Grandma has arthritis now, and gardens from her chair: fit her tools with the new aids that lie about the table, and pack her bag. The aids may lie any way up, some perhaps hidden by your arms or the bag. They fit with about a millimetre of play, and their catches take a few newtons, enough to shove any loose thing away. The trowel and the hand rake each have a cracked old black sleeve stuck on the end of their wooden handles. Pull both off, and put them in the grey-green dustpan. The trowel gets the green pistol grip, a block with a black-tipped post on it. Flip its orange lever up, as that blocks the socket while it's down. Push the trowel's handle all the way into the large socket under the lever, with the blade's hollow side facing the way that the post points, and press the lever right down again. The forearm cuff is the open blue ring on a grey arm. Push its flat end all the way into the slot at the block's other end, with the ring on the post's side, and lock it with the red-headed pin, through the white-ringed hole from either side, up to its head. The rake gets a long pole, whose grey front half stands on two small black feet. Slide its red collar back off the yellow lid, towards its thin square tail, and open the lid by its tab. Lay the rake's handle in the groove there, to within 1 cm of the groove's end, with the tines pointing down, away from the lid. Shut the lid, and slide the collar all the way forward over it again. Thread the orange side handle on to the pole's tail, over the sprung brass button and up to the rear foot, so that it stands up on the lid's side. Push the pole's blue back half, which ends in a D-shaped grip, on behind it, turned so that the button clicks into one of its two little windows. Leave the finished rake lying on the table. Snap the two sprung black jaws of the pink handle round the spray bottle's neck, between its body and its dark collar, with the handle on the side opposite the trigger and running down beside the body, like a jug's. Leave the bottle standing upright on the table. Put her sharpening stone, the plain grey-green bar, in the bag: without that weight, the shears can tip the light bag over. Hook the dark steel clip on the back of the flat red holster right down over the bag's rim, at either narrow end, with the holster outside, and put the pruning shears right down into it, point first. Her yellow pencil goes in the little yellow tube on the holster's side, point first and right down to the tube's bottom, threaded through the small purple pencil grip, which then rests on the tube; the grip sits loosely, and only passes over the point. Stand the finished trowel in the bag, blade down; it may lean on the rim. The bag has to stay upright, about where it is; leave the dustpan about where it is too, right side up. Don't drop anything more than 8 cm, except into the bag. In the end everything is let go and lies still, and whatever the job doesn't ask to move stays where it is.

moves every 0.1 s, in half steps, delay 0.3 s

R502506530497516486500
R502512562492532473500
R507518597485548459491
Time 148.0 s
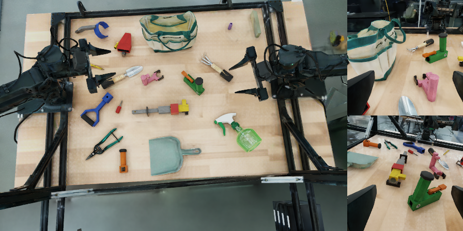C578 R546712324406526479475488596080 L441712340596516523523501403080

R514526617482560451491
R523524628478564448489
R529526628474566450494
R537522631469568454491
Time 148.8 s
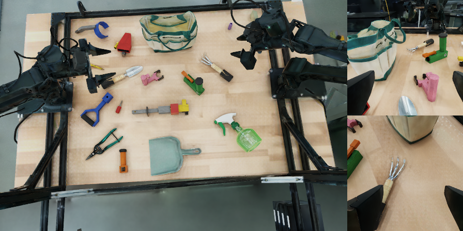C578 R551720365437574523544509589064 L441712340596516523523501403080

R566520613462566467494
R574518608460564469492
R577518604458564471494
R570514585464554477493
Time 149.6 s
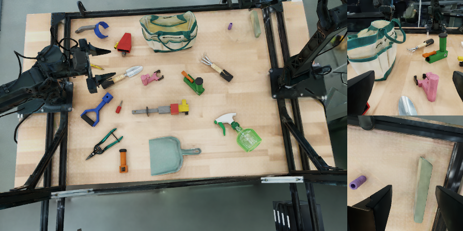C578 R577730411496600504598503518045 L441712340596516523523501403080

hold
hold
hold
R502518498
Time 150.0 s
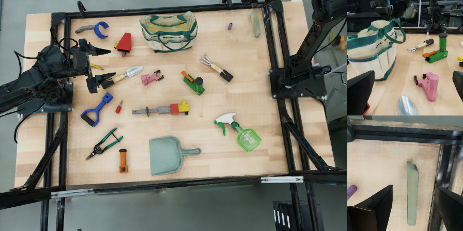C578 R579730414499600499599501511044 L441712340596516523523501403080

R502536494502500500500
R505554492
R505562492
R502558496
R500550500
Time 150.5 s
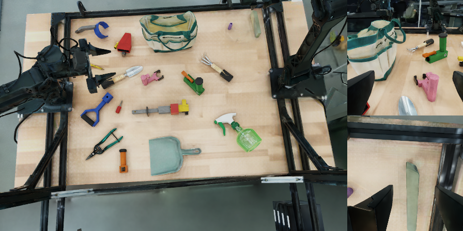C578 R580735413499600500599501511044 L441712340596516523523501403080

R500534502
R500520500
R500508498502500502460
R500504498500500502460
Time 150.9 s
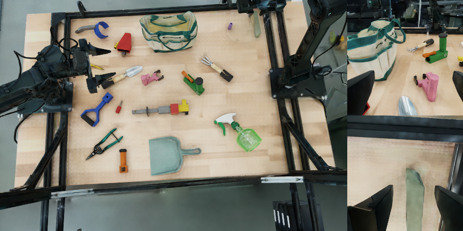C578 R580746413499600500599501511044 L441712340596516523523501403080

R500500500500500500469
R500500502500500500483
R500500500500500500483
R500500500500500500482
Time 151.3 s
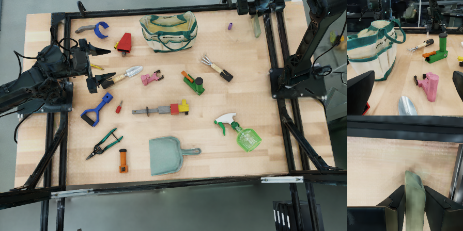C578 R580748413499600501599501511018 L441712340596516523523501403080

R500478500
R500454500
R500426502
R502414498
R500442500
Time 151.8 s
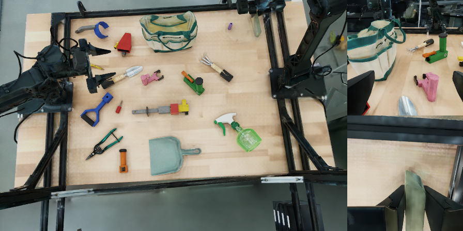C578 R580744413499600501599501511018 L441712340596516523523501403080

R500480500
hold
hold
hold
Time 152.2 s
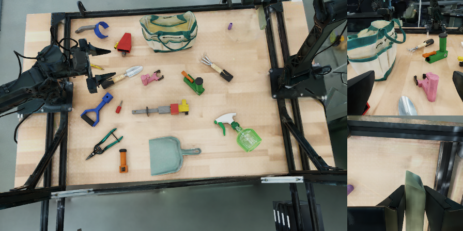C578 R580732413499600501599501511018 L441712340596516523523501403080

R480476505504490504490
R459450509508480507490
R431424515511470511490
R415412516513462513490
R401410511515456517490
R395418504515454517490
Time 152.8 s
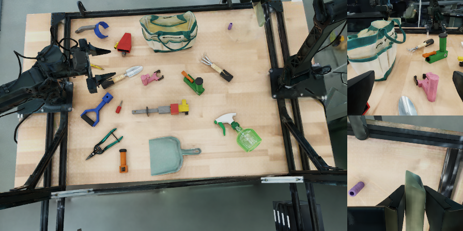C578 R575726414496600504598503520018 L441712340596516523523501403080

R390426498517454517490
R386430492517452517490
R385436484517452517490
R383442478515452519490
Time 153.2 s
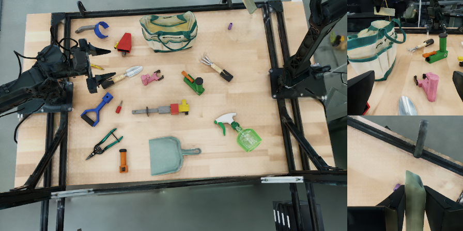C578 R551707415481598511585511552018 L441712340596516523523501403080

R382448469515452519490
R382448461517452519490
R385456452517454519490
R386460446515454519490
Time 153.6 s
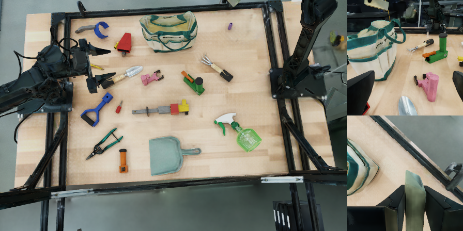C578 R530697410467594512564513575018 L441712340596516523523501403080

R388470438515454519490
R389476432517454521490
R393490424515454521490
R398498418515456519490
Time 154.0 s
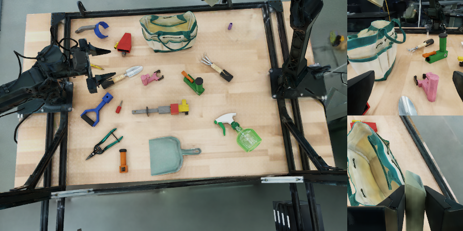C578 R507688399452587508535511593018 L441712340596516523523501403080

R434534441509470513490
R466564465505482508490
R493590489502492504490
R502592496
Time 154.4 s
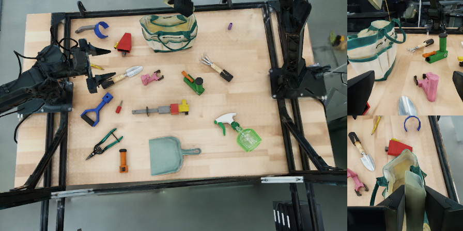C578 R487687383439579499504505600018 L441712340596516523523501403080

R508590501
R508586501
R506558500
R502532500
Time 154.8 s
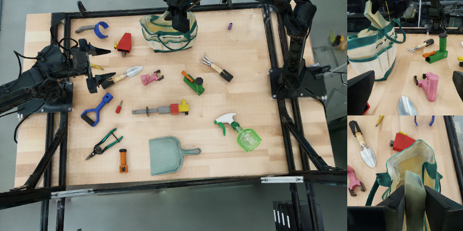C578 R485707380438578496499503600018 L441712340596516523523501403080

R500510502500500500514
R500500500500500500509
R500498500500500500507
hold
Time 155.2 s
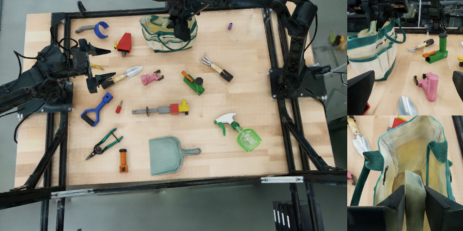C578 R486715380437578496499503600019 L441712340596516523523501403080

hold
hold
hold
hold
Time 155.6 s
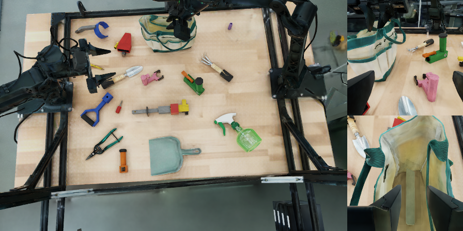C578 R486715380437578496498503600027 L441712340596516523523501403080

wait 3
R510488501 L501508510483490509500
R520476501 L503516520467480516500
R544450495 L502526532452468525500
R561432488502500500500 L501532538446460532500
R573440459508498503500 L501534542447452536500
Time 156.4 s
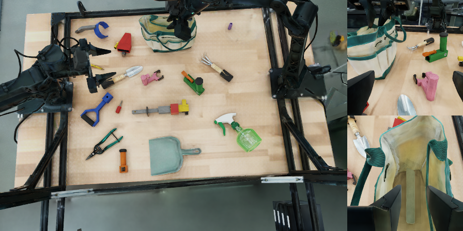C578 R488713380437578496498503600027 L441713342593523527530492405080

R577456431512494503500 L501534544451448537500
R584494416512492503500 L499536544459444537500
R588514416512492505500 L497538544465442538500
R573538433508494503500 L497536546475440538500
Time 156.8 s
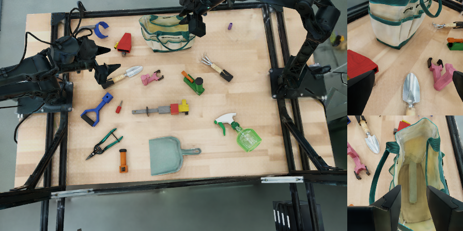C578 R500702375436577498497500600027 L442719349577552538557473422080

R556546452508496503500 L495538548483440541500
R528530476 L495532542491448535500
R511512493 L496526534498458530500
L497516518501478516500
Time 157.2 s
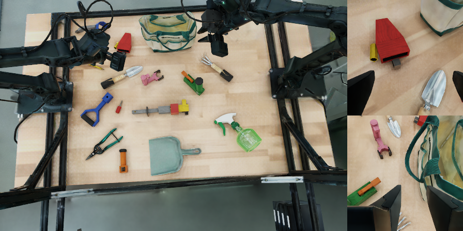C578 R515705360434575500492493599027 L441727359540578548589480458080

L500504506502492504500
hold
hold
hold
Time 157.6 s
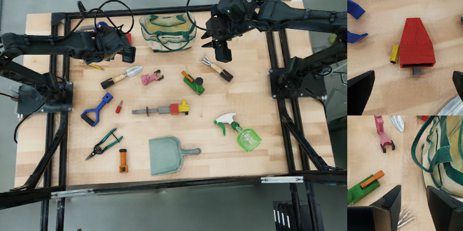C578 R518707358434575501491491599027 L441731365515583554598495481080

L501516508
L505530518
L506544529
L508550531
L508546529
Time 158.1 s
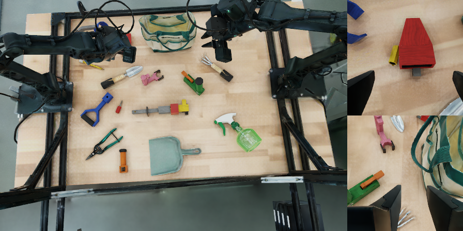C578 R518707358434575501492491599027 L441734366514583554598495481080

L506542525
L503528518
L501518510
L500508504498502500460
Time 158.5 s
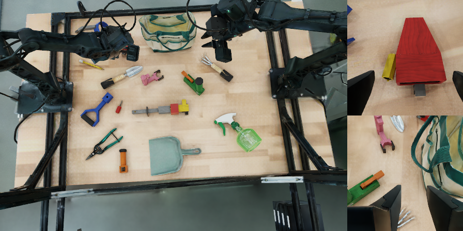C578 R518707358434575501492491599027 L443741371514583554598495481080

L500504500498502500460
L500502500500500500460
L500500500500500500460
L498500500500500502460
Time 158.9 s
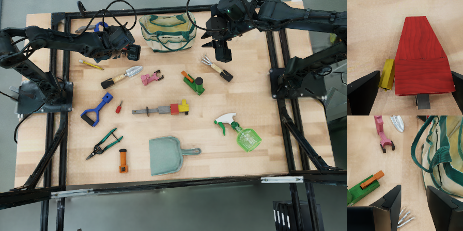C578 R518707358434575501492491599027 L443745373515583553598495480068

L498478500
L498456498
L500428500
L500412500
